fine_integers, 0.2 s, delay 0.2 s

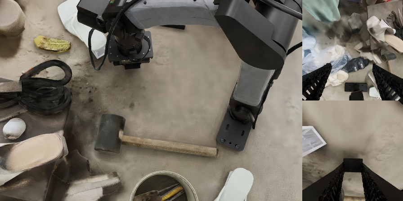R 305 -234 34, 0 -1 -100, -87 -49 0, 39. L 268 273 313, 48 0 -88, 1 -100 1, 94. Camera 148 27 761, 9 -24 -97, -92 -40 1
30504,-23428,3355,27091,-15815,50,3866,26802,27291,31265,30394,239,7762,9400

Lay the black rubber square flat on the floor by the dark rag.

30992,-26991,4524,29446,-10764,33,0,26801,27286,31274,30390,239,7766,9400
